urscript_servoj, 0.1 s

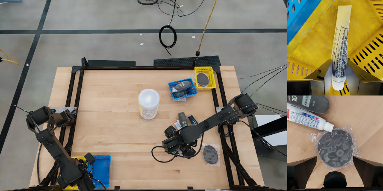R joints 25 105 66 -49 -1 -14, -138 -164 32, -1 4 -100, -77 -64 -2, 79. L joints -58 107 68 -63 17 -11, -265 364 43, 1 36 -93, -70 67 25, 15. Camera -280 15 1011, 41 0 -91, -1 -100 0
servoj([0.4442, 1.8333, 1.1603, -0.8485, -0.0094, -0.2486]) # right
rq_move(2) # right
servoj([-1.0152, 1.8630, 1.1880, -1.0977, 0.2986, -0.1834]) # left
rq_move(206) # left

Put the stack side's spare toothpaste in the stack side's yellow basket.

servoj([0.4440, 1.9000, 1.1805, -0.8479, -0.0102, -0.2494]) # right
rq_move(0) # right
servoj([-1.0180, 1.8809, 1.1775, -1.0723, 0.3011, -0.1875]) # left
rq_move(255) # left
